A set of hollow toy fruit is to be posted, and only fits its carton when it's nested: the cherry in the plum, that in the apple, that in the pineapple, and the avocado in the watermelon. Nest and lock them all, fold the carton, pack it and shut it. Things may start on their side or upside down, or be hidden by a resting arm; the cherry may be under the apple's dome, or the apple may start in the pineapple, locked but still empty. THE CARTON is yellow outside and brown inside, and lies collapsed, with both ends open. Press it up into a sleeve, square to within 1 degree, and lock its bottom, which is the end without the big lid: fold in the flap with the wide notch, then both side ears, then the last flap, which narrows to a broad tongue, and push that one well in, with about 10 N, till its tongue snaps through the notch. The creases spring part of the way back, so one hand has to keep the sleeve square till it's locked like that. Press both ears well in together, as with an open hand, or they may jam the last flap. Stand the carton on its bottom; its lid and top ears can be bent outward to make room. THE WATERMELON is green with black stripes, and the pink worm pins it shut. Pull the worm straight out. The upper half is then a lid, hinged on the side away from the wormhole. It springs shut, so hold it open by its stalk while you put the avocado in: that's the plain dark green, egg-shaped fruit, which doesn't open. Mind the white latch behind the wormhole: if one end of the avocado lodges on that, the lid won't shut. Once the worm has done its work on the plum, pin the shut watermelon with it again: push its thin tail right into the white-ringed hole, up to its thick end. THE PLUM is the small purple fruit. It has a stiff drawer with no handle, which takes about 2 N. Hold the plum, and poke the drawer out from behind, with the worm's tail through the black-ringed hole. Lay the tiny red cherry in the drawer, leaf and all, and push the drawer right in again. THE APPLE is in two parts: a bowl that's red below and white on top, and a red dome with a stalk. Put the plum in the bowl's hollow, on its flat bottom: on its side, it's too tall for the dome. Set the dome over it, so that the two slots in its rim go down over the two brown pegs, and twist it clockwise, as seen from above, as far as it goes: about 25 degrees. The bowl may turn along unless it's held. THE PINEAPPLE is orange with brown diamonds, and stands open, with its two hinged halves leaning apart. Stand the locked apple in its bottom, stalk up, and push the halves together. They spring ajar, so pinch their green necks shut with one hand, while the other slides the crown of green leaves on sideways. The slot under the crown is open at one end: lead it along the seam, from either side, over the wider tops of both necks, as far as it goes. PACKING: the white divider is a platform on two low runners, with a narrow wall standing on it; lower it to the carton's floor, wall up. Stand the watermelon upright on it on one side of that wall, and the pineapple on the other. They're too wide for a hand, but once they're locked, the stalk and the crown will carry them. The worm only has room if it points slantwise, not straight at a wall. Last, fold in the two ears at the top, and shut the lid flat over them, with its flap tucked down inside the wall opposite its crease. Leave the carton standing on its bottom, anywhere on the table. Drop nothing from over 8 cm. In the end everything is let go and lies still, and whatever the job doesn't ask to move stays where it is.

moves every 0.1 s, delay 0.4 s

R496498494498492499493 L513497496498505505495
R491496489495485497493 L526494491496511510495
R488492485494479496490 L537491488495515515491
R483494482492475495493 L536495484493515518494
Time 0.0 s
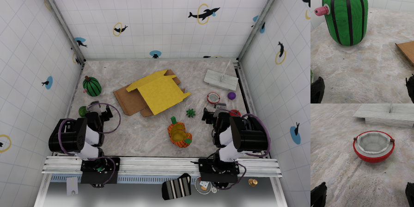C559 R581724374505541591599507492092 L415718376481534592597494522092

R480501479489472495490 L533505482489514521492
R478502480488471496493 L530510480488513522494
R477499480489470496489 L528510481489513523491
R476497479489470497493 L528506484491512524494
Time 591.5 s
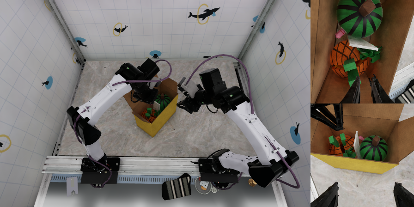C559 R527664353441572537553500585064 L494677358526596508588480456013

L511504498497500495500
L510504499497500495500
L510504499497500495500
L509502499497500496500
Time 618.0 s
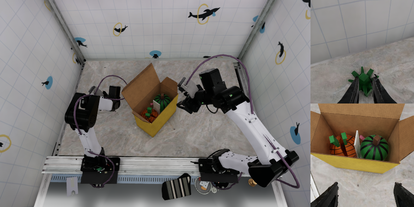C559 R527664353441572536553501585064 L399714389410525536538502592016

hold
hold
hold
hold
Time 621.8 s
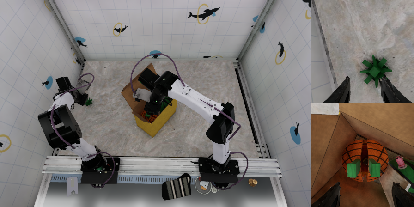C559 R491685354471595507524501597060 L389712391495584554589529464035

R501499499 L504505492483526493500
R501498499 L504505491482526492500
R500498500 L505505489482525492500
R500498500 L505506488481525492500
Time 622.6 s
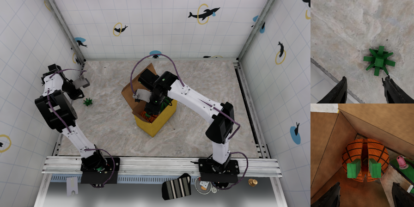C559 R491686354471596506524501597060 L386712394515596526561512421041

R499498500 L502506493495502496500
R499498500 L501506495495501496500
R500498500 L501505496496501497500
R500498500 L501503497498500497500
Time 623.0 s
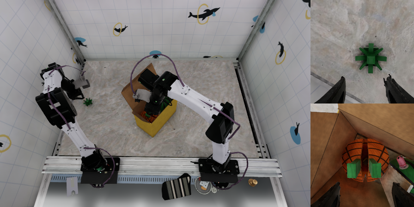C559 R491686354471596506524501597060 L387712392520597516551504414045

L501500498
L501499499
L502499501
L502499502
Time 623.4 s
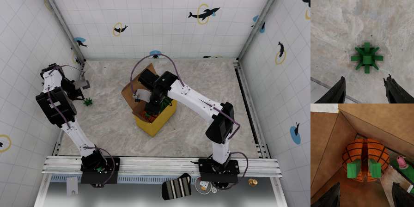C559 R491686354471596506524501597060 L387713391522597512550500413045

L502499502
L502499502
L501499502
L501500502
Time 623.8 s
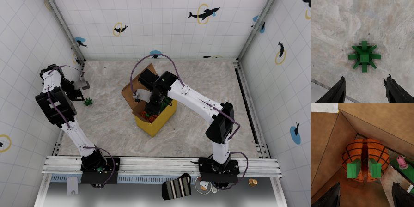C559 R491686354471596506524501597060 L387713390522597511550498413045

hold
hold
hold
R497501501501501501500
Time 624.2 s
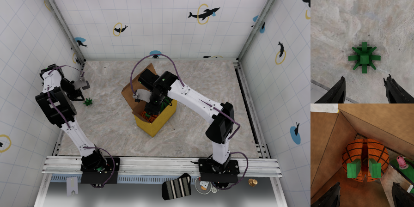C559 R491686354471596506524501597060 L387713390523597512550498413045

R494503502
R494507501501502501494
R494510500501502501494
R495510501
R495509502
R494507504
R495508503501502501500
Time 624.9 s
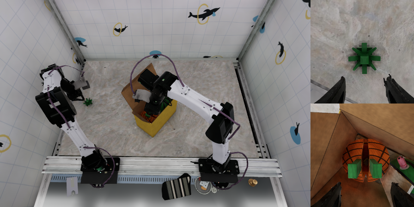C559 R491686354471596506524501597056 L387713390524596512550498413045

R496510502
R496509502
R497507502
R496504503
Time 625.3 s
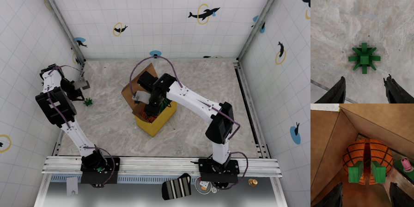C559 R490688353472596505524502597055 L387713390524596512550498413045

R496504503
R497504502
R497504502
R497503502
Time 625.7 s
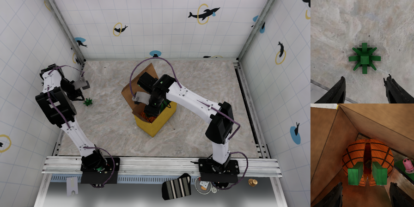C559 R490690353472596505524502597055 L387713391523596512550499413045

R498500502
hold
hold
hold
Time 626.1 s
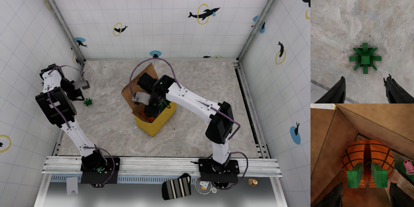C559 R490691353472596505525502597055 L387713391523596512550499413045

hold
hold
R499501500
R497504501
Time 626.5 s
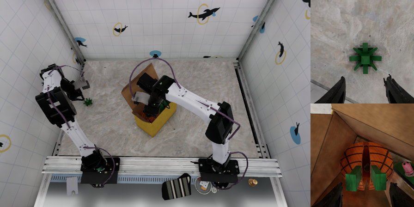C559 R489691354471596507526501597055 L387713391523596512550499413045

R496506502
R496509501
R496511501
R496512501
R496512501
R497513500
R498511500
R498506501
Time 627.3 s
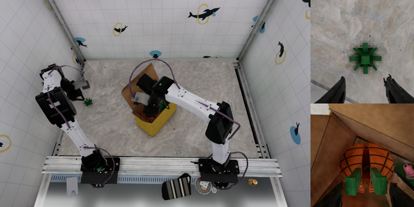C559 R489693354471595507526501597055 L387713391523596512550499413045

R497502501
R498502501
R498502501
R499502500
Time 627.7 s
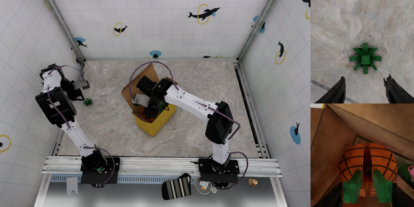C559 R489696354472596506526501597055 L387713391523596512550499413045

R499502500
R499502500
R499503500
R499502500
R500502501
R500502501
R500502501
R500502501
R500502501499500499487
R501502502499499499487
R501502503499500499480
R501501504499500499487
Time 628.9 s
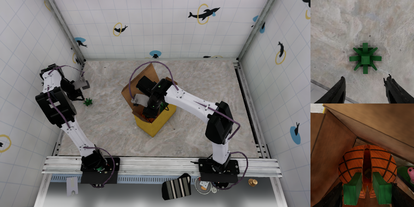C559 R488695354471595507525501597055 L387713391523596512550499413045

R500500502499499499493
hold
R500500500499499500485
R500500500499499500485
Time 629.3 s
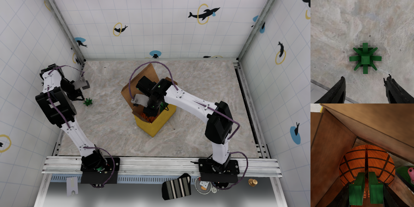C559 R488696354472596507526500597033 L387713391523596512550499413045

R500500500499499500488
R500500500499499500488
R500500500499499500488
hold
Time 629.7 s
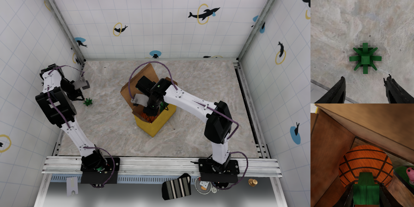C559 R488696355472596507526500597027 L387713391523596512550499413045

hold
hold
hold
hold
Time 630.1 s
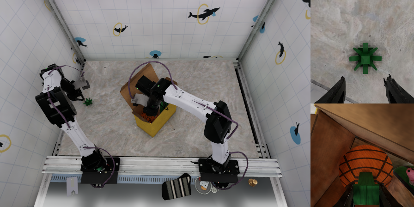C559 R488696355473596507525500597027 L387713391523596512550499413045

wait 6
R503495498
R505491496498500498490
R505486496
R504481497
R502476499501500502490
R498471503503500504490
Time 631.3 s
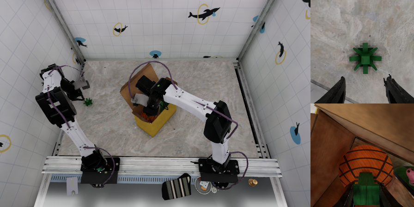C559 R488696355473596506525501597027 L387713391523596512550499413045

R496473504504500506490
R496477504504500506490
R497483503503500505490
R498484502503500504490
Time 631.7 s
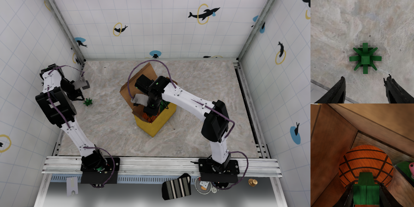C559 R489695354477597503525503597027 L387713391523596512550499413045

R497484503504500505490
R496483503504500505490
R496484503504500505490
R496485503504500505490
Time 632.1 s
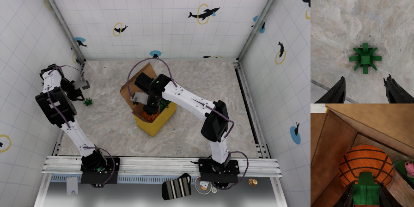C559 R489693354476597503525503597027 L387713391523596512550499413045

R498488502503500504490
R498489501503500504490
R498489502503500503490
R498490501503500503490
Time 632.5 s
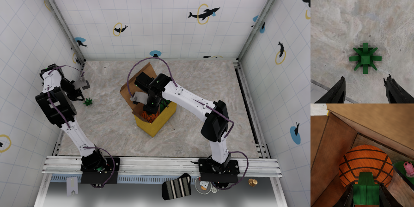C559 R489692354476597504525503597027 L387713391523596512550499413045

R498493501502500502490
R499497501
hold
hold
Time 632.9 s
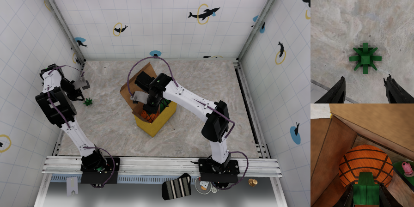C559 R489690354474597505525502597027 L387713391523596512550499413045

hold
hold
hold
hold
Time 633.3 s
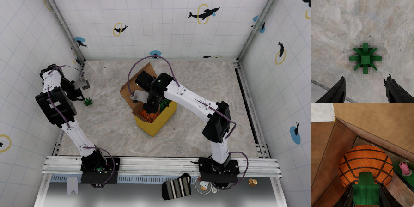C559 R488689354473596506525501597027 L387713391523596512550499413045

R506492496498500497490
R512483491496500494490
R508473494497500496490
R504474497497500497490
R503484498497500497490
R502492499497500497490
R504495497498500498490
R506492496499500500490
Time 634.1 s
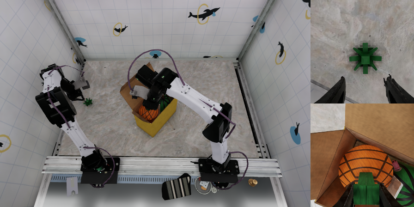C559 R488679355469595509525499597027 L387713391523596512550499413045

R506489496500500501490
R508480495502500504490
R508469495504500507490
R508463495505500509490
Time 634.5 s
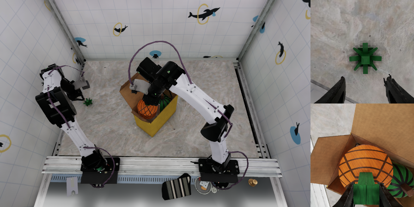C559 R489667354464593512525497597027 L387713391523596512550499413045

R507461496506500510490
R506464495506500510490
R511471491504500508490
R515475488503500507490
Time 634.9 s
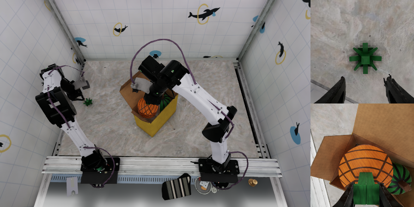C559 R490662353461591515525495597027 L387713391523596512550499413045

R522484482501500504490
R527495477498500501490
R528503476497500499490
R525507477496500499490
